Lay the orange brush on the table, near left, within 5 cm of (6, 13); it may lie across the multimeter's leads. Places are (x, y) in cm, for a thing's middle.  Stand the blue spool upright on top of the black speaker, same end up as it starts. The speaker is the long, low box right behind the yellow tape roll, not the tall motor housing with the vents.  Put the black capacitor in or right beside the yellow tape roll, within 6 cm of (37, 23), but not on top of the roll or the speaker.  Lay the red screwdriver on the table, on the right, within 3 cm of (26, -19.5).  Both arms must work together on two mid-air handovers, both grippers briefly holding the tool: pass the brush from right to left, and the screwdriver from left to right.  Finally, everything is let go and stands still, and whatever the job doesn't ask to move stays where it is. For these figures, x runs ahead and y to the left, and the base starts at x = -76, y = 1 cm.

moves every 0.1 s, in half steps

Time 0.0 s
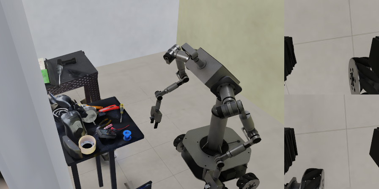C535 R534939755485599492464502593072e602830786 L626941566485599496468499595072e690822584

R469474516 L470474478501510498500 B500500502
R428444529 L443450451499520497500
R410432535 L426440441498524499500
R412432536500502504500 L429440444499522497500
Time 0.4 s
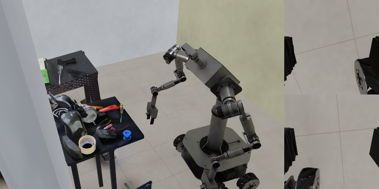C535 R526931760487599493464502593072e598830790 L617933559487599498479499598072e687823576

R412434536 L427440443499522497500
R413434534 L427440443501522498500e453512412
R413432534 L426438441501522498500e449508413
R414430537 L427438439498524499500
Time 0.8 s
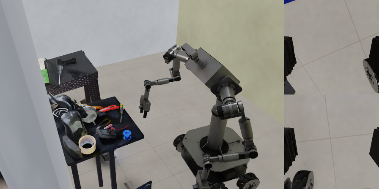C535 R510918768486599493465502594072e587832796 L602920548490600501496499600072e678826558

R418430538500502504500 L432434443497524501500
R420428539502504507500 L438430443499524502500
R425424543500504506500 L444424443501524503500
R430422545498504506500 L449418441500526504500
